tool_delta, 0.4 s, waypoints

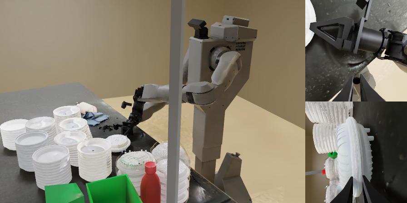R -193 861 1706, -33 21 -92, 7 98 20, 13. L -108 749 1747, -20 91 36, 9 -35 93, 10. Base. Camera 902, 0 34 94, 100 0 0

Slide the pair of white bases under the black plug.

R495509457499499500487 L503510516512496502496 B500500500
